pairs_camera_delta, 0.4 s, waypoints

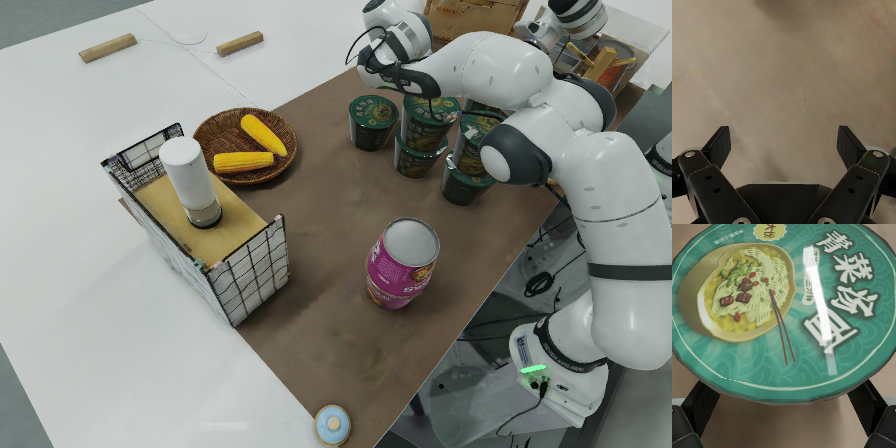R 504 -412 1149, -60 76 26, -65 -65 40, 88. L 242 -342 1087, 44 47 76, 14 80 -58, 88. Camera 755, 7 -55 -83

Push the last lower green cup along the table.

R: position x=-72 y=+28 z=-22 rotation rx=-2.5 ry=+5.3 rz=+11.3 | L: position x=+0 y=+0 z=+0 rotation rx=+0.0 ry=+0.0 rz=-0.1 grip=-1
